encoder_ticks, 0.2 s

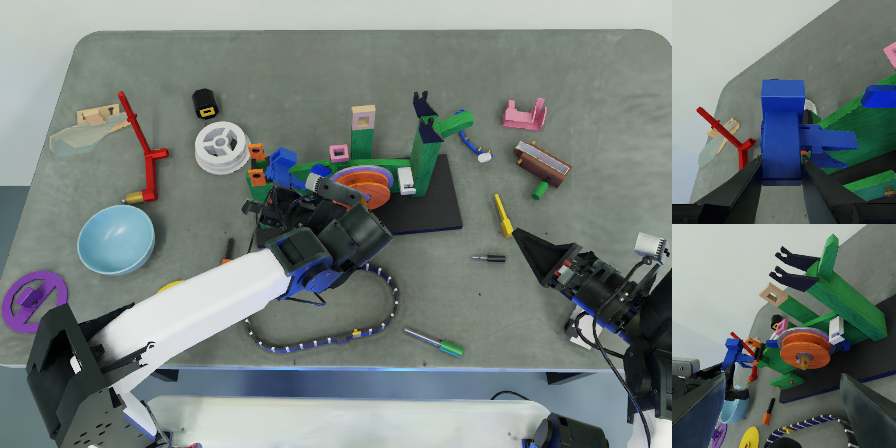R joints -17 37 37 -19 -54 38, 253 -230 266, 75 62 -23, 22 -56 -80, 69. L joints -54 98 79 -45 -66 -17, 355 101 206, 82 40 -40, 5 -76 -65, 24. Camera -2 7 851, 43 2 -90, 2 -100 -1
1860,2474,2469,1834,1429,2477,69,1429,3167,2946,1541,1300,1850,24

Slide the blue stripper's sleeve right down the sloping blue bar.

1860,2474,2469,1834,1429,2477,70,1425,3221,2969,1552,1276,1838,0
